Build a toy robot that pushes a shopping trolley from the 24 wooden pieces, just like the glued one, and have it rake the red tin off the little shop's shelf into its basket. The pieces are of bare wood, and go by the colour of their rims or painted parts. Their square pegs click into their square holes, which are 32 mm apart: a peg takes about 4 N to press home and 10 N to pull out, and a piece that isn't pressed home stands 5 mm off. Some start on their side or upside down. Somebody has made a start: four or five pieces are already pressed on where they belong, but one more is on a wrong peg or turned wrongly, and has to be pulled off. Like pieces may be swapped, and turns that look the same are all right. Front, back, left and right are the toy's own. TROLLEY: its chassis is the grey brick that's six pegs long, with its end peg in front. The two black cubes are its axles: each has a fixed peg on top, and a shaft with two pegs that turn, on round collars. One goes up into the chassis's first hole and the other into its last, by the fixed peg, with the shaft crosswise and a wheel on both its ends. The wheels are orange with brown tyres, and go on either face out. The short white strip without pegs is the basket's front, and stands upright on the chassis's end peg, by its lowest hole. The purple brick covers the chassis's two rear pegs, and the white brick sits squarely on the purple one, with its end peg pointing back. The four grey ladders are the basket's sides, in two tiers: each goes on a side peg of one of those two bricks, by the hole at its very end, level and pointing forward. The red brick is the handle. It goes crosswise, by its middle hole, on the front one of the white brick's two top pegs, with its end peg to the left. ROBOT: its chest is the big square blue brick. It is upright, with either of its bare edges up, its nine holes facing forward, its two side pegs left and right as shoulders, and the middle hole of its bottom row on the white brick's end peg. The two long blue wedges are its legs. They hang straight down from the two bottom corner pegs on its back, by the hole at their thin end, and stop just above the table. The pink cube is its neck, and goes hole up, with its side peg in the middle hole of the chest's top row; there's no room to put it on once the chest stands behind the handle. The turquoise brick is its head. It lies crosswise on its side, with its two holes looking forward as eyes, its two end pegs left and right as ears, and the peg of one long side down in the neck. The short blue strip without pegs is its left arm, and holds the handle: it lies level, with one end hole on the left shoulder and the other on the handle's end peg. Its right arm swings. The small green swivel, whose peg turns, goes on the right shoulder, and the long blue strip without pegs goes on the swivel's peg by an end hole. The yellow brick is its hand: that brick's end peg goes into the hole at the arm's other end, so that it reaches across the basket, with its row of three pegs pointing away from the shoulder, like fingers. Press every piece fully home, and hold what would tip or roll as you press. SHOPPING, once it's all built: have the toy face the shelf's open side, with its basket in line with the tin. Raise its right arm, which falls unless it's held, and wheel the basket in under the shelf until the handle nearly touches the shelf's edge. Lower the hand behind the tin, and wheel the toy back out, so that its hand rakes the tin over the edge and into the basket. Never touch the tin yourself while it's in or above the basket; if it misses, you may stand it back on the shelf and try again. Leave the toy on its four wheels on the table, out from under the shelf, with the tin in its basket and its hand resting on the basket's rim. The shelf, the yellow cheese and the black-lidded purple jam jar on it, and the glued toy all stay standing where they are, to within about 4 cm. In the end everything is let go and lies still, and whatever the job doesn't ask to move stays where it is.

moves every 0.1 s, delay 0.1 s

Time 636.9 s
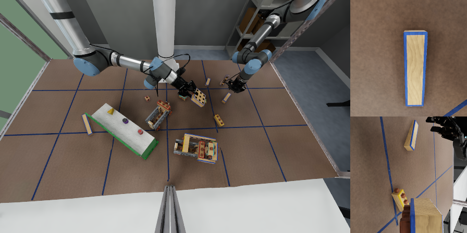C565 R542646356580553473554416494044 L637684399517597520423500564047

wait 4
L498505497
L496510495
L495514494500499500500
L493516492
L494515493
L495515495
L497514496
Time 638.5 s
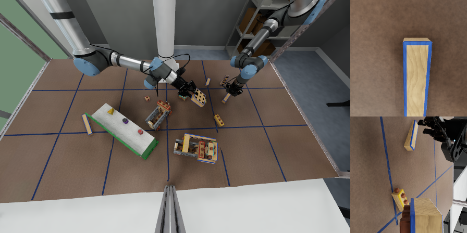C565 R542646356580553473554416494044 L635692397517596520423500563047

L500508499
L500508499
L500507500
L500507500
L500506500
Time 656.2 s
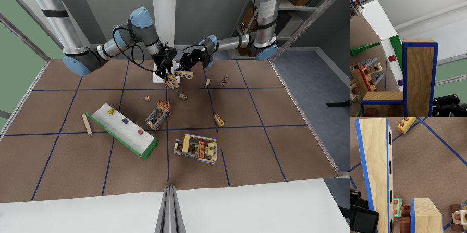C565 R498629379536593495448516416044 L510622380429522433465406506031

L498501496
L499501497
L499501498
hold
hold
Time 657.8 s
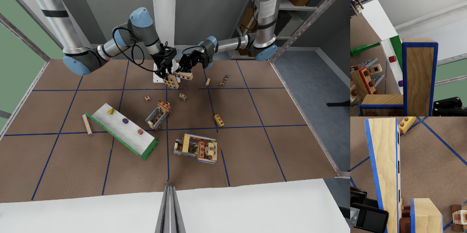C565 R498629379536593495448516416044 L509623379429522433465406506031

L498500497
L498500498
hold
hold
hold
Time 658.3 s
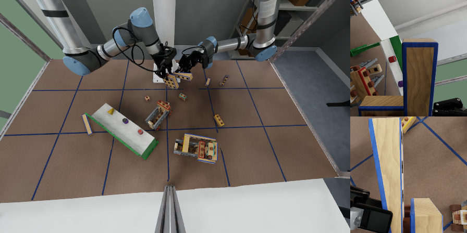C565 R498629379536593495448516416044 L509623378429522433465406506031

hold
L500500499
L499501499
L499501498
L498501497
L498501497
L498501497
L498501497
L498501497
L498501497
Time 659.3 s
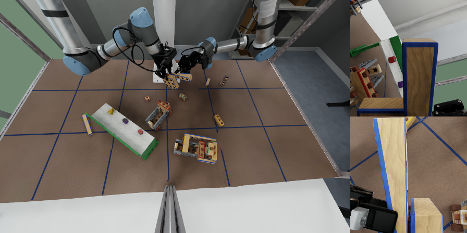C565 R498629379536593495448516416044 L508623377429522433465406506031

L498501497
L498501498
L499501498
hold
hold
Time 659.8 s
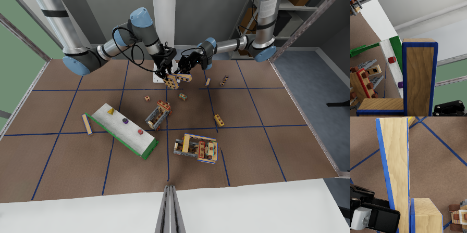C565 R497629378535593495447515416044 L508623376429522433465406506031

R501499502
R501499502
R501500502
R501500502
R501499502501499499514
R501499502501499499510
R501499502501499499510
R502499502500499500510
R502500502500500500510
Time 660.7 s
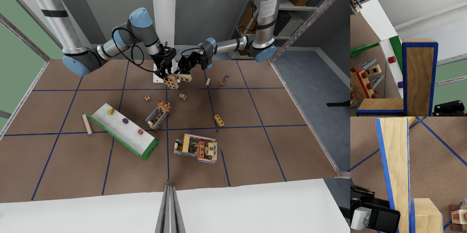C565 R498629379536593496448516416055 L508623376429522433465406506031

hold
hold
hold
hold
hold
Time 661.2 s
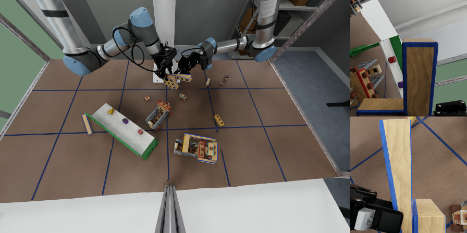C565 R498629379535593495448516416054 L508623376429522433465406506031

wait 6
R497494500
R495488500
R494486500
R493481500
R493479501
R492478501
R492476501
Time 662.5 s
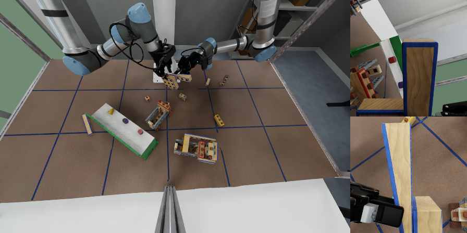C565 R496625379535593495448516416054 L508623376429522433465406506031

R493480500
R493479500 L504503501502499500490
R494479500 L509507501503499499490
R494477500 L513510501505498499490
R494476500 L516513502506498499490
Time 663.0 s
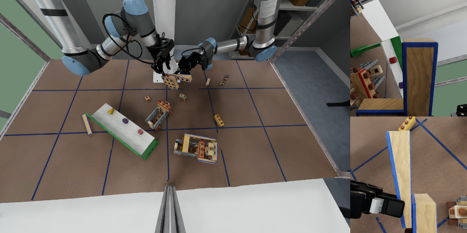C565 R494619379535593495448516416054 L509624376430523433465406504031

R494475500 L518514502506498499490
R494475500 L518515502506498499490
R495477500 L519515502507498498490
R496479500 L519515502507497498490
R497482500 L520515502508497498490
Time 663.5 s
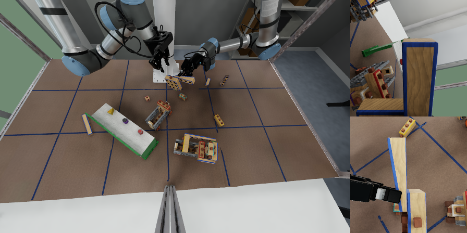C565 R493612380535593495448516416054 L515628376432529432464407497031

R498483500 L520515502508497498490
R498484500 L520515502509497498490
R498485500 L520515502509497498490
R498485500 L520515502509497498490
R498488500 L516512502507498498490
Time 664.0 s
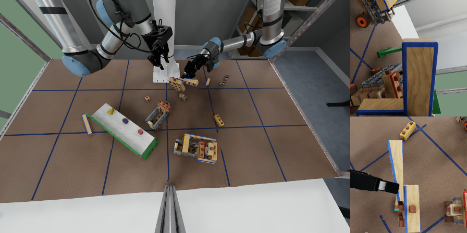C565 R492608380535593495448516416054 L521633376435536433462408488031

R498491500 L517512502508498498490
R499494500 L517512502508498498490
R499496500 L518513502509497498490
R500497500 L519514502509497498490
L520514503510497498490
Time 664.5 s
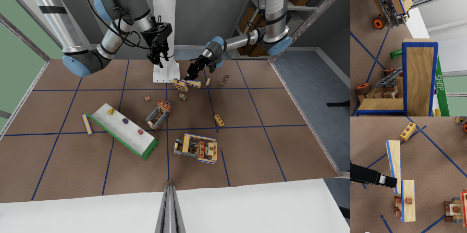C565 R492606380535593495448516416054 L526636376438542434461410479031

L521515503510497497490
L517512503508497498490
L517512502509497498490
L518512502509497498490
L519513502510497498490
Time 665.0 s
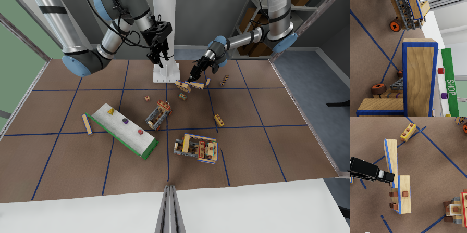C565 R492605380536593495448516416054 L532640377441550436460414470031

L520514503510497497490
L521515503511496497490
L520514503510496497490
L520514503511496497490
L520514503511496497490
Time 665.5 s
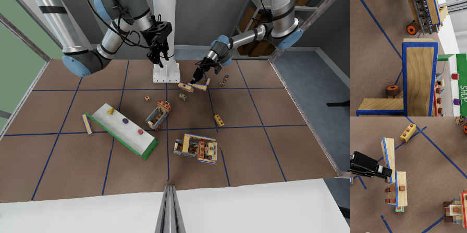C565 R492605380536593495448516416054 L538644377445558439459418460031

L520514503511496497490
L521514503511496498490
L521515503512496498490
L518513503510497498490
L518513503511497498490
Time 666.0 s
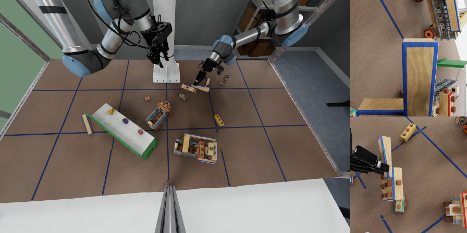C565 R492606380536593495448516416054 L544648378449565444459424449031

L519513503511496497490
L520513503511496497490
L521514503512496497490
L521514503512496497490
L517512503510497498490
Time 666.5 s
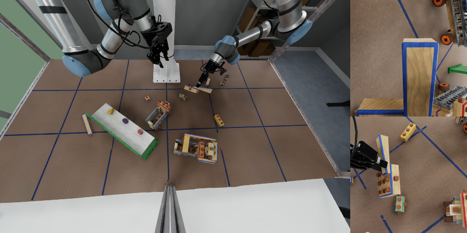C565 R492606380536593495448516416054 L550652378453573450459432440031

L517512503510496498490
L517512503510496498490
L519514503511496497490
L520515503512496497490
L521515503513496497490
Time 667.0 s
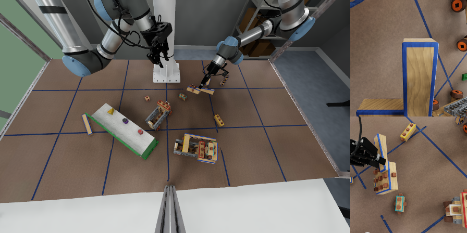C565 R492606380536593495448516416054 L555655379457579456460439431031

L521516503513495497490
L521517503513495497490
L521517503513495497490
L521517503513495496490
L520516503513495497490
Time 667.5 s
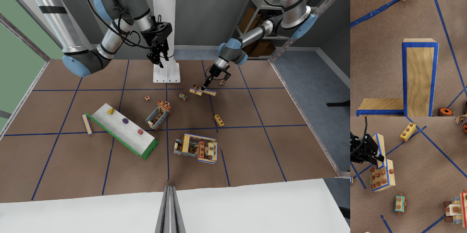C565 R492606380536593495448516416054 L561659379461585464462450422031

L519516503513495497490
L519516503513495497490
L519517503513495497490
L519517503514495497490
L517516503513496497490
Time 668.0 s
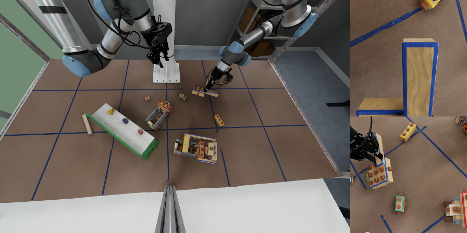C565 R492606380536593495448516416054 L568665380466591475465463414031

L517516503513495497490
L517517503513495497490
L517518503513495497490
L517519503514495497490
L515517503512496497490
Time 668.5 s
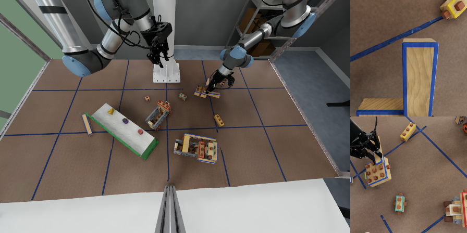C565 R492606380536593495448516416054 L572669380470594484468474409031

L514517503512496497490
L512517503512496497490
L511517503512496497490
L510517503511496497490
L509516502510496498490
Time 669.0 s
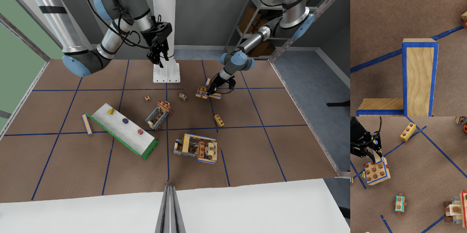C565 R492606380536593495448516416054 L576674381473596494471486405031

L508514502509496498490
L507512502508497498490
L505511502507497499490
L504511502505498499490
L502511502504498499490
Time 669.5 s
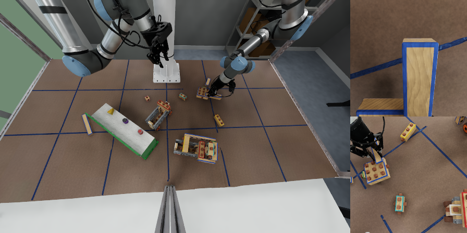C565 R492606380536593495448516416054 L578678381475597501474494404031

L501510501503499499490
L501510501503499499490
L501509502
L501508502
L500508502
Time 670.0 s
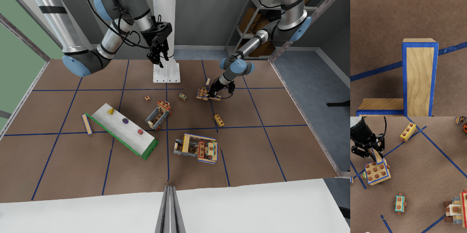C565 R492606380536593495448516416054 L579680381476597503475497403031

L500507502502499500490
L499506502
L499506502
L499505502
L499505502502500500490
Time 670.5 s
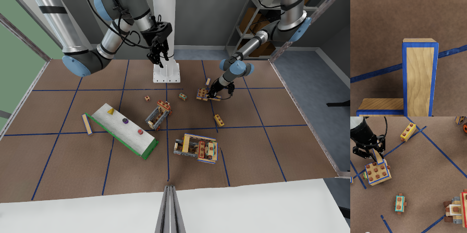C565 R492606380536593495448516416054 L579682381476597504476498403031

L500505502
L500505502
L500505502
L500505502502500500490
L499505502
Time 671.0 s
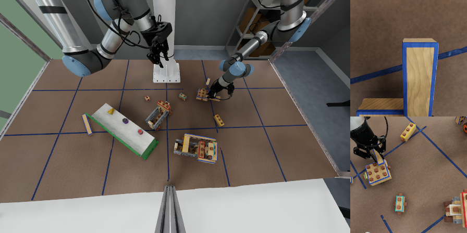C565 R492606380536593495448516416054 L579683381476597505476499403031

L499505502
L499504502
L499503502
L499503502
L499502502
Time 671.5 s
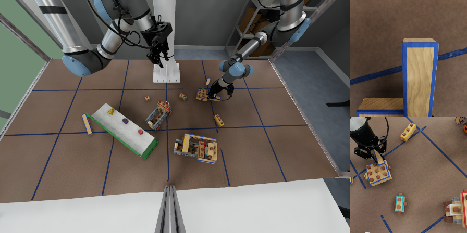C565 R492606380536593495448516416054 L579684381476597505476499403031

L499501502
hold
hold
hold
hold
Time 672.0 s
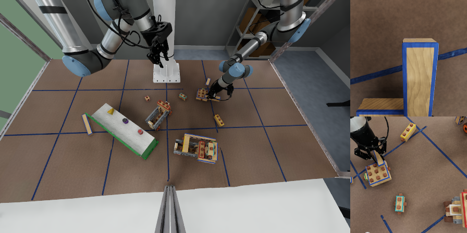C565 R492606380536593495448516416054 L579685381476597506476501403031

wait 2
L501502500501499500490
L501505500
L501506500
L501507499502499501490
L500507499
L500506500
L500505499
L500505499
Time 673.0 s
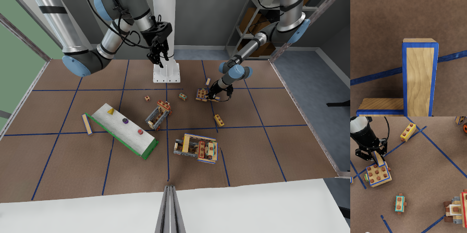C565 R492606380536593495448516416054 L579687381475597508477502403031

L500505499
L500505499
L500504500
L500504500
L500504500
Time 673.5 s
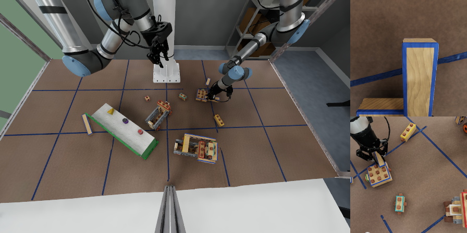C565 R492606380536593495448516416054 L579688381475597508477502403031

L500504499
L500504499
L500504499
L500504499
L500505499
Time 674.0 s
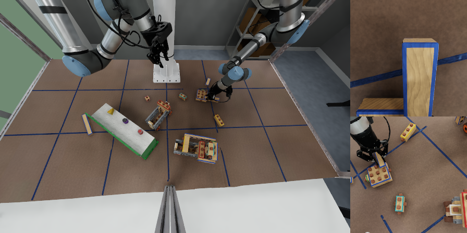C565 R492606380536593495448516416054 L579689382475596508477503403031

L500505499
L500504499
L500503499
L500502499
L500501499499500500514
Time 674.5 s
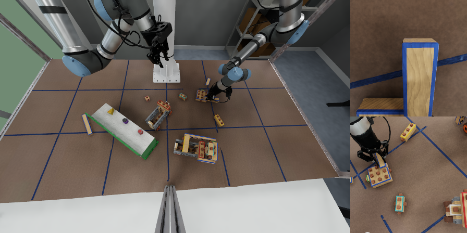C565 R492606380536593495448516416054 L579690382475596508477502403031

L500501499499500500511
L500501499499500500511
L501501499500500500511
L501500499500500500508
hold
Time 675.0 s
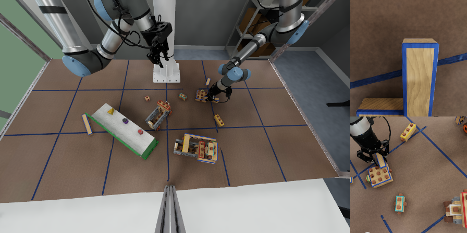C565 R492606380536593495448516416054 L579690381475597508477502403042

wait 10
L502492500
L504484499
L508468498
L511455498
L514439500
L517426502
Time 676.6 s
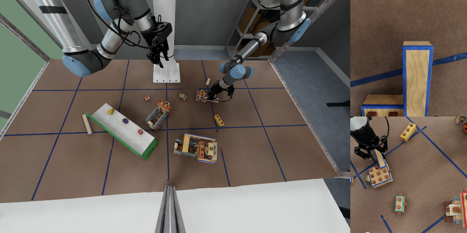C565 R492606380536593495448516416054 L581682381475597508477502403042

L518425506502498495500
L518428509504495490500
L518436512506494484500
L518444514507493480500
L518451516507493476500
